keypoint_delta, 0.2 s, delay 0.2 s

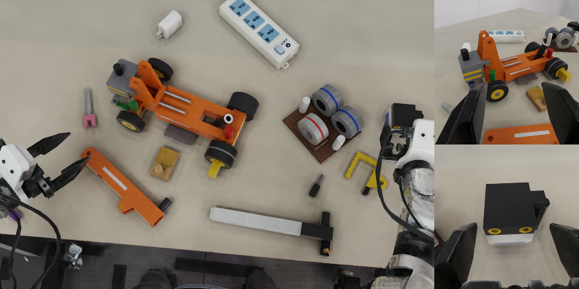R 344 893 328, 11 49 87, 99 0 -12, 63. L -225 773 252, 73 21 65, 67 1 -75, 48. Camera 935, 0 95 32, 100 0 0

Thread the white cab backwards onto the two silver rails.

R499504506503502499494501502 L500500500
